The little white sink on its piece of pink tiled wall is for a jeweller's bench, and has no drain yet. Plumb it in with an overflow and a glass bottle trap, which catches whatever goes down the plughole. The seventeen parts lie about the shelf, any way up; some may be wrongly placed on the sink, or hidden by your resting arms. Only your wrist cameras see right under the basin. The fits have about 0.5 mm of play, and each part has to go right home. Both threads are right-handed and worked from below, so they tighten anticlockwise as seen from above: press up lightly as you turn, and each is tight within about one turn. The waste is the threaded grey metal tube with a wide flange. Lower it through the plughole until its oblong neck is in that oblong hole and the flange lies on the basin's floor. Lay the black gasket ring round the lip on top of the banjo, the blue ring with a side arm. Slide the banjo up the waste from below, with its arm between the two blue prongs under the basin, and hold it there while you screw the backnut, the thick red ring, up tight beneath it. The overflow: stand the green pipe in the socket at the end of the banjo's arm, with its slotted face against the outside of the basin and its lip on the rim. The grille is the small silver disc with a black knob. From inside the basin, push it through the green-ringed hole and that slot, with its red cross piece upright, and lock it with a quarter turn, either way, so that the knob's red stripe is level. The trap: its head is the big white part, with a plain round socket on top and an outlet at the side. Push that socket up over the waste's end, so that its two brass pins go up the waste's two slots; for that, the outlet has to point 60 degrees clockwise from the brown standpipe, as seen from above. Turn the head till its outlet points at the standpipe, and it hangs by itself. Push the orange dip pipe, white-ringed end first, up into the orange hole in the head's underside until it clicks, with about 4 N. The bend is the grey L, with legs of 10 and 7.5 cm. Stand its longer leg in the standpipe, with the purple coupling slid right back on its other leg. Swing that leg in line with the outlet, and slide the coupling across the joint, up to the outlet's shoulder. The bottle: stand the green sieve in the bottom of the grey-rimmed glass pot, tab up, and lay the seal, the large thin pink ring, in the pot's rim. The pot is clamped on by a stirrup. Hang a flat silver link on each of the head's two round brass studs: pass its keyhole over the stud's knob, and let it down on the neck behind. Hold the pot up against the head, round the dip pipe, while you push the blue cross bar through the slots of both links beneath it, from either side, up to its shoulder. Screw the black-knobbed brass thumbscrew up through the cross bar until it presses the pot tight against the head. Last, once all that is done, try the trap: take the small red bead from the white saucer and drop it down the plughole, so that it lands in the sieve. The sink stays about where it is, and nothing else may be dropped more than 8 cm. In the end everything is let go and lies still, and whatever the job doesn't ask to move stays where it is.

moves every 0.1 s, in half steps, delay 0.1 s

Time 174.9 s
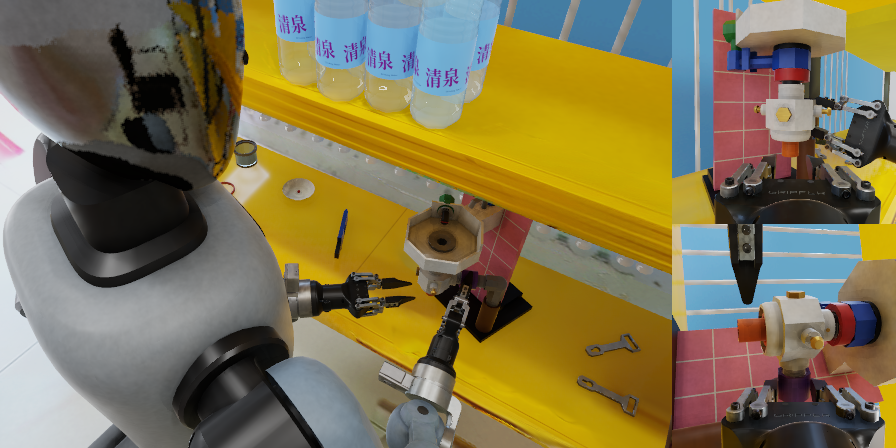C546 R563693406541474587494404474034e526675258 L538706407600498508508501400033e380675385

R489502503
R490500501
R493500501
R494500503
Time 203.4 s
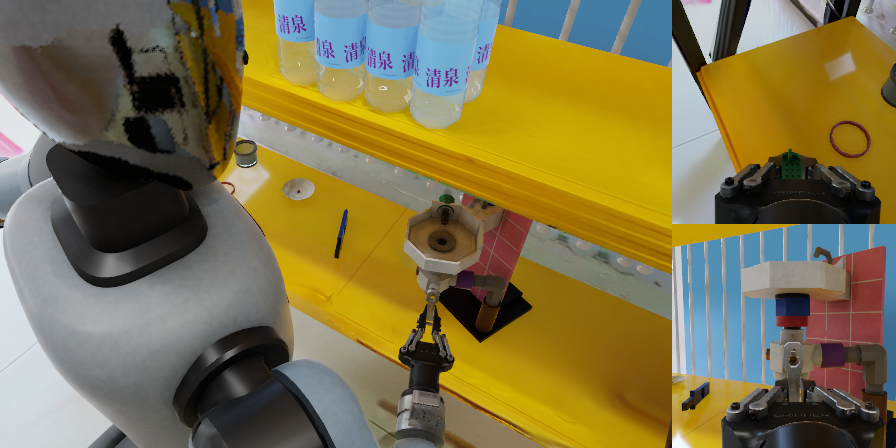C546 R544699394520499598598500480014e524662237 L411716486472579554588500547021e355643402

R500500506500500500495
R500500506
R501500507
R501500507
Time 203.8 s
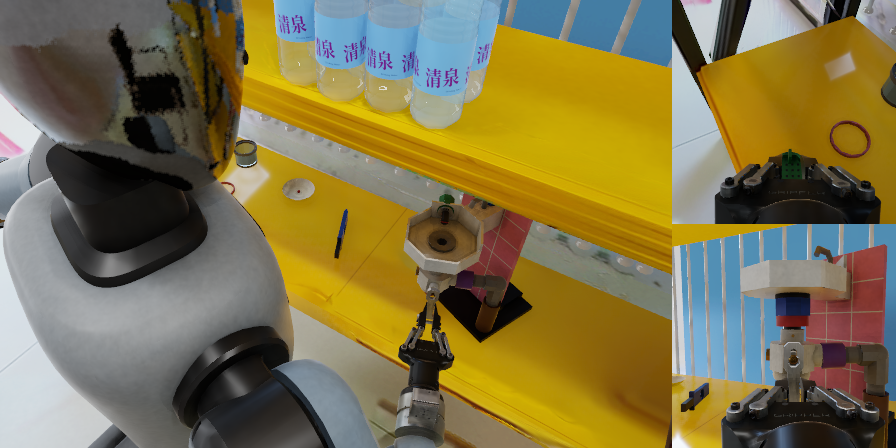C546 R544699395520499598598500480014e524663238 L411716486472579554588500547021e355643402

R501500507
R501500507
R500500508
R500500508
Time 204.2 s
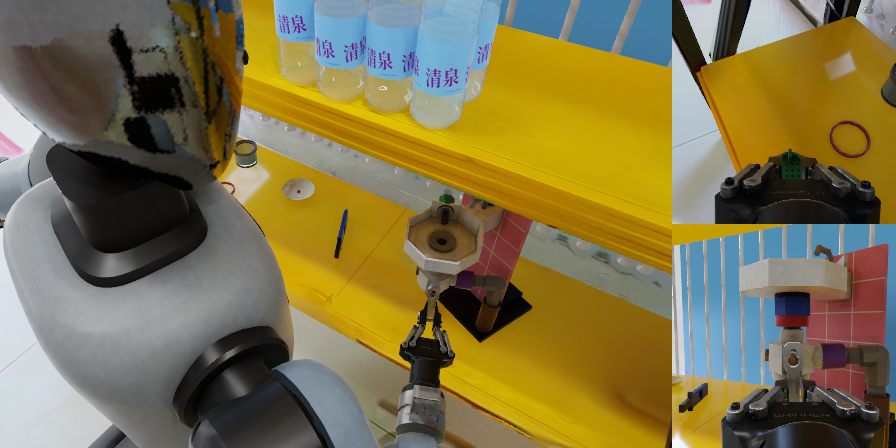C546 R544699396520499598598500480014e524664239 L411716486472579554588500547021e355643402

R500500508
R501500507
R501500507
R500500506
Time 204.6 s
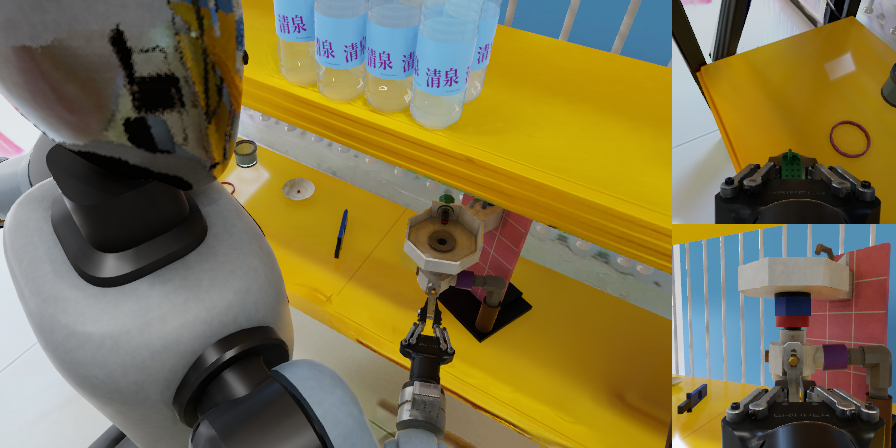C546 R545699397520499598598500480014e524664240 L411716486472579554588500547021e355643402

hold
R499504501
R499506501
R499506501
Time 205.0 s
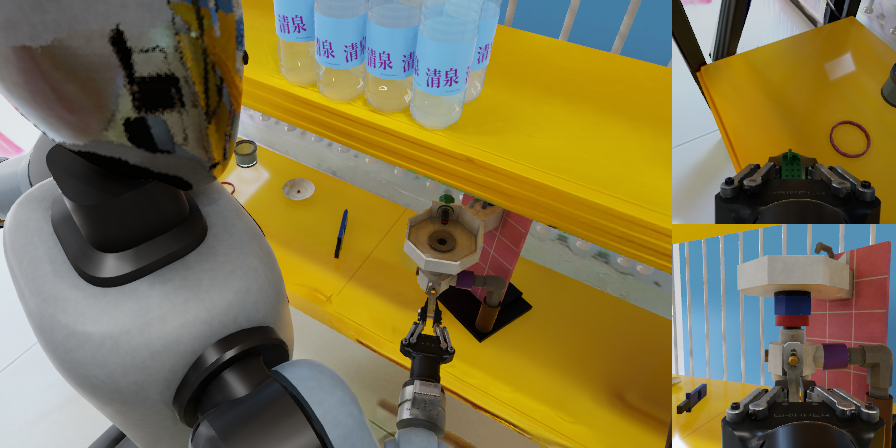C546 R545699398520500598598500480014e524665240 L411716486472579554588500547021e355643402

R499506501
R499506501
R499506501
R499506501
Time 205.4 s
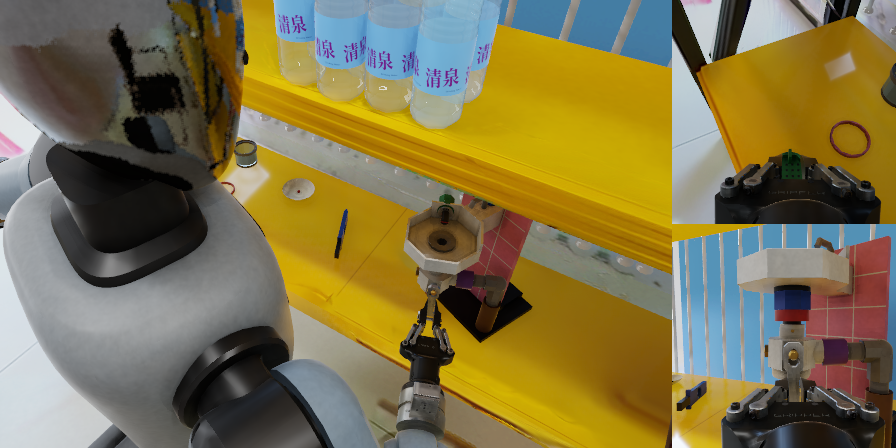C546 R545701398520500598598500480014e524665240 L411716486472579554588500547021e355643402

R499504501
hold
hold
hold
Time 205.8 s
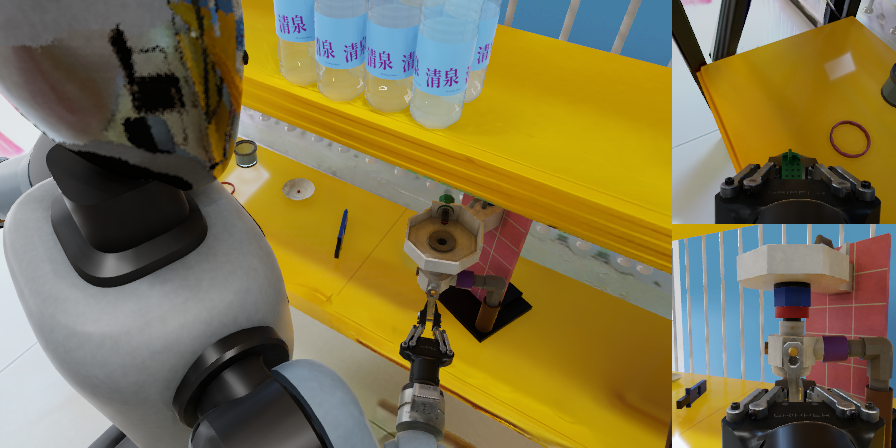C546 R545701398520500598598500480014e524665241 L411716486472579554588500547021e355644402

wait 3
R500500500500498500514 L494528508501498501500
R500500500500498500511 L489554520500494503500
R499502479500500500508 L486556517499494501495
R493504459 L491540517500496500495
